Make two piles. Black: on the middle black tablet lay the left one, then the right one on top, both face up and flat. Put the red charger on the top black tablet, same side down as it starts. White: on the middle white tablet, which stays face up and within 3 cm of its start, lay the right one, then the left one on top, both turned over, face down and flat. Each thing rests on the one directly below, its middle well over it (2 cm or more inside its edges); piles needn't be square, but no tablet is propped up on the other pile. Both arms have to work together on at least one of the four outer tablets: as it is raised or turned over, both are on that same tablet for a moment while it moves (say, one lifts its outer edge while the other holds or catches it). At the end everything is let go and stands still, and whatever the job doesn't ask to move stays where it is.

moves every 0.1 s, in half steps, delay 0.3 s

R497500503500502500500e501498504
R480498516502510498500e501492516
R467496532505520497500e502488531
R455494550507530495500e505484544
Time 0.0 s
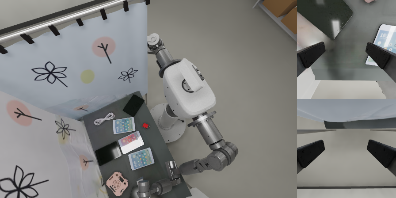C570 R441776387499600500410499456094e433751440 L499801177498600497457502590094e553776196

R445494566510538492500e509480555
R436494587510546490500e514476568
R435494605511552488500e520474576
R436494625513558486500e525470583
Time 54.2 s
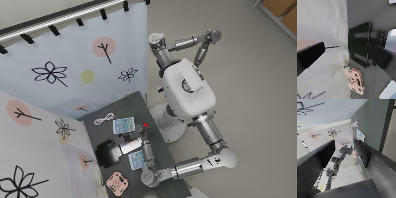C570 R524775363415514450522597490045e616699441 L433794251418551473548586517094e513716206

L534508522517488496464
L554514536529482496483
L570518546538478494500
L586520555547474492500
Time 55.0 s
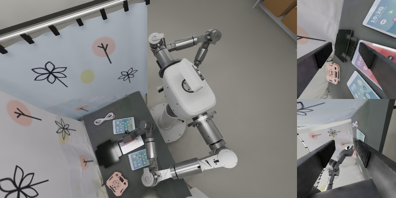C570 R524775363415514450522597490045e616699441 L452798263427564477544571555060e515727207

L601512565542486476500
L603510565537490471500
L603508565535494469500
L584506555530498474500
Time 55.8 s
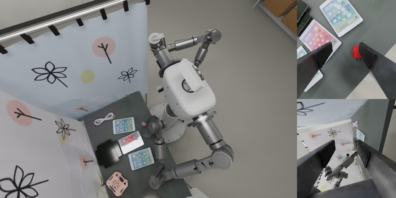C570 R524775363415514450522597490045e616699441 L493803289456589509540511591059e527753208

L503500503
hold
hold
L495522503503500505500
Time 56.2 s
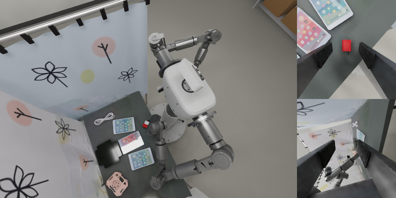C570 R524775363415514450522597490045e616699441 L500804293463592515540501592059e529754207

L489544504506500510500
L487558503506500511500
L485564505505500513500e527520477
L489558506502502509500e516508485
L491548502
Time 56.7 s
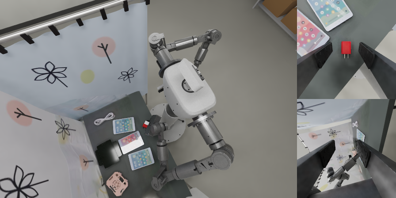C570 R524775363415514450522597490045e616699441 L498809294458589518540500592059e532757205

L495540503
L495536503
L498520502
L500506500e497494497
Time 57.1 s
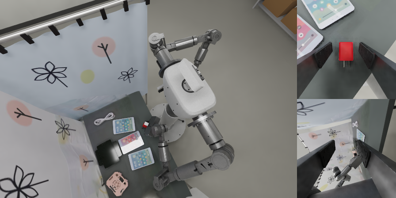C570 R524775363415514450522597490045e616699441 L495821295454586520541501591059e536761202

Le494492499
hold
hold
L502500500500500500470
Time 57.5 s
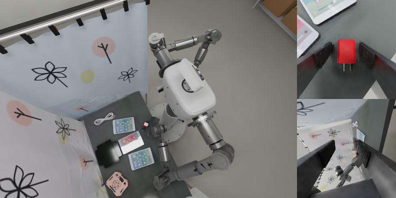C570 R524775363415514450522597490045e616699441 L495825295454586520541501591059e537762202

L500500500500500500470
L500500500500500500488
L500500500500500500494
L500500500500500500494
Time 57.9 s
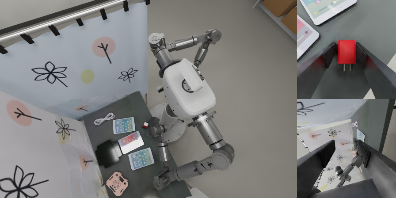C570 R524775363415514450522597490045e616699441 L495825295454586520541501591038e537762202

L500500500500500500494
L500478500500500500504
L500458500
L491440496500496500500
L486434491
L452458465496484501500e466454497
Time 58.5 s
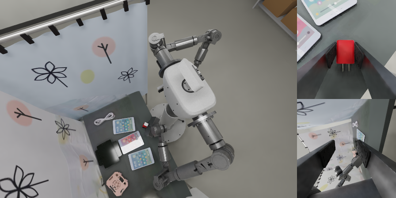C570 R524775363415514450522597490045e616699441 L495822295454587519541501591036e535760202

L421484440493470503500e472458496
L406494431491468502500
L401498426491466502500
L400498423491464502500
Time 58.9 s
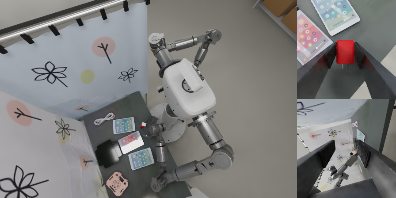C570 R524775363415514450522597490045e616699441 L488812290452587514532502595036e530753202

L402502424490464500500
L401500426492464500500
L401500426493464503500
L402498424497466503500e489498524
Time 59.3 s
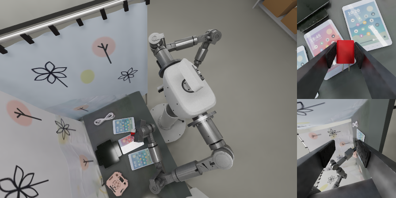C570 R524775363415514450522597490045e616699441 L467812274450587495506509599036e526748203

L402498424500468502500e491498523
L404498422505470503500
L406498423509470504500
L412496426511474504500
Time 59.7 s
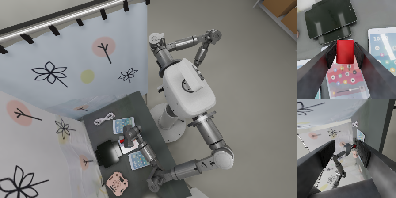C570 R524775363415514450522597490045e616699441 L445811257452585478479513597036e523746207

L417496429511476504500
L436502445509482504500e490496518
L451504461507486504500e493502521
L472512476504490501500
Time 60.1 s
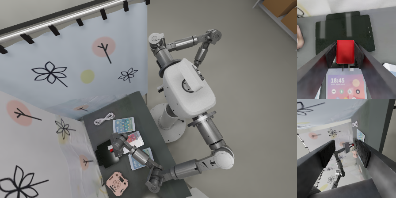C570 R524775363415514450522597490045e616699441 L426811240455586474459506591036e520743210

L488516491
L495522497
L497528497
L500528500
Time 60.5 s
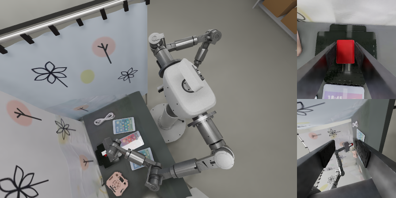C570 R524775363415514450522597490045e616699441 L417813233456586474451501587036e519742213

L500526500e508522510
L500516500e507518508
L502506500
hold
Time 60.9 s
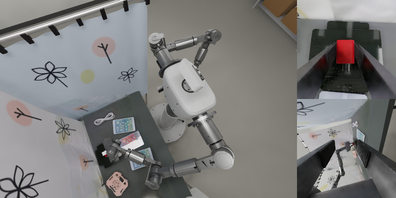C570 R524775363415514450522597490045e616699441 L416818233456586474451501587036e519744215

hold
L500500500502500500523
L500500500502500500523
L500500500500500500508
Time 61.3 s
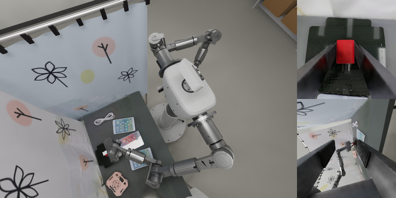C570 R524775363415514450522597490045e616699441 L416820233456586474451501587036e520746216

hold
hold
hold
L500480500
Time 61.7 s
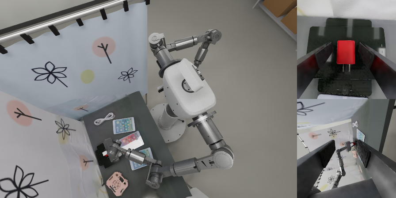C570 R524775363415514450522597490045e616699441 L416820233456586474451501587058e520746216

L500460500
L507436504
L516418510
L518418510
L520426510
L517446508e500500502
